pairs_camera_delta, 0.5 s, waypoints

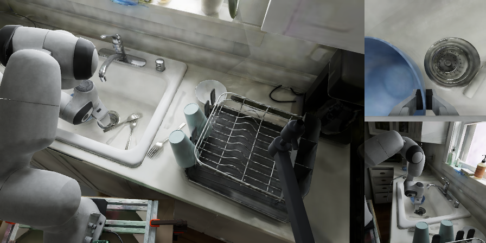R -436 -30 1162, -21 39 90, 77 63 -9, 3. Camera 848, 0 -51 -86

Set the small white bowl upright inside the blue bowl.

rotation rx=-0.1 ry=+0.0 rz=+0.1 grip=+23
